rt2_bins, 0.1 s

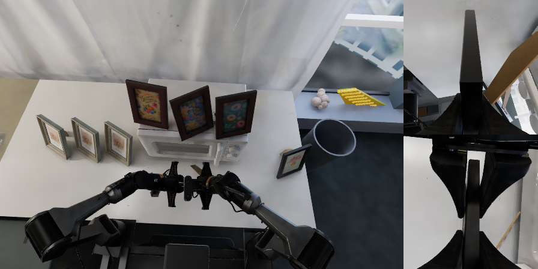R 180 -25 176, 16 40 -90, 98 5 20, 13. L 182 17 156, 15 -69 -71, 98 3 17, 12. Camera 4 -38 992, 43 1 -90, 7 -100 2

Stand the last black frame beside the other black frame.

0 128 128 128 128 129 128 255 128 128 128 128 128 128 123
